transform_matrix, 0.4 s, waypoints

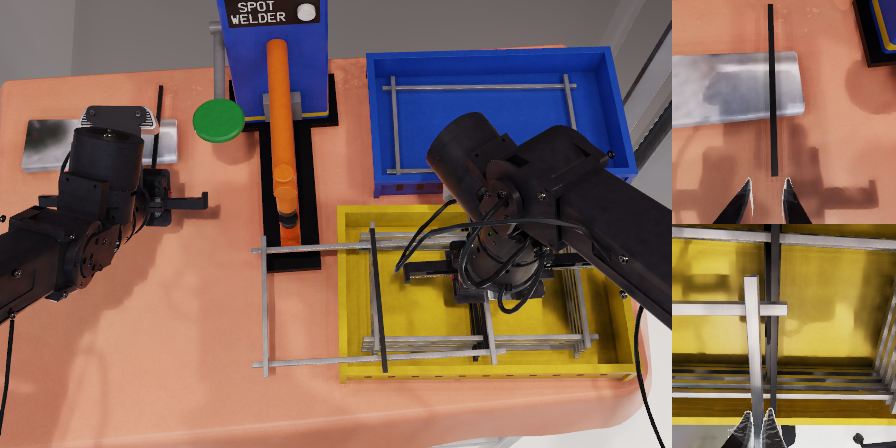R 256 -175 116, 1 -3 -100, -3 -100 3, 5. L 429 178 61, 64 -5 -77, -9 -100 -1, 16. Camera 1 -3 868, 41 -4 -91, -8 -100 1
right matrix: 1.000 -0.027 0.007 0.256 -0.027 -0.999 -0.031 -0.175 0.007 0.031 -0.999 0.116; gripper: 0.005
left matrix: 0.764 -0.090 0.639 0.429 -0.075 -0.996 -0.051 0.178 0.641 -0.009 -0.768 0.061; gripper: 0.016

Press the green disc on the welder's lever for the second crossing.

right matrix: 0.999 -0.032 -0.004 0.266 -0.032 -0.999 -0.010 -0.263 -0.004 0.010 -1.000 0.104; gripper: 0.000
left matrix: 0.705 -0.076 0.705 0.446 -0.044 -0.997 -0.065 0.174 0.707 0.015 -0.707 0.082; gripper: 0.015
